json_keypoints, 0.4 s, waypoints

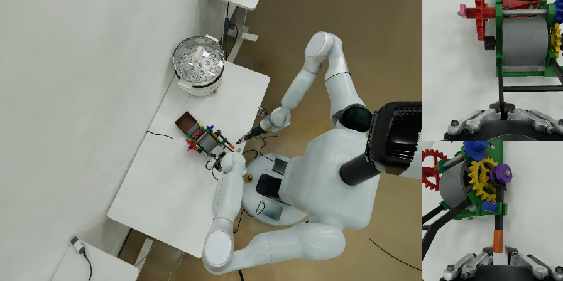R 354 -106 81, 52 52 -68, -27 -66 -71, 19. L 424 47 139, 26 -9 -96, -41 -91 -2, 6. Camera 390 213 1336, 9 -21 -97, -93 -37 0
{"right": {"points": [292.1, -168.9, 162.7, 359.4, -93.7, 94.9, 348.9, -119.2, 67.4]}, "left": {"points": [393.2, 57.3, 254.7, 418.7, 34.7, 138.9, 429.2, 58.3, 139.5]}}

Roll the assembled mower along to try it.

{"right": {"points": [295.3, -164.5, 156.1, 362.5, -89.2, 88.3, 351.9, -114.9, 60.6]}, "left": {"points": [393.4, 57.1, 254.8, 420.1, 37.2, 139.1, 428.3, 55.5, 139.6]}}
